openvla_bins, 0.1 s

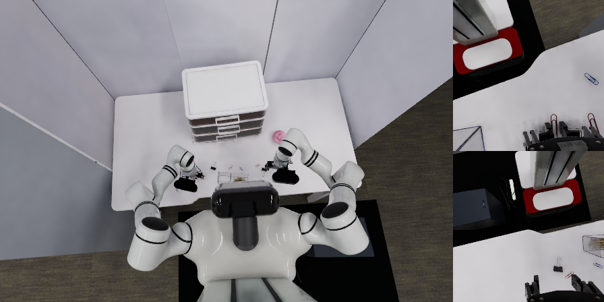R 215 77 1217, 2 31 95, -99 -10 5, 58. L -156 122 1341, 2 31 95, -98 -17 7, 19. Camera 1324, -1 -31 -95

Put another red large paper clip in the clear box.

128 128 128 128 128 128 238 128 128 128 128 128 128 83
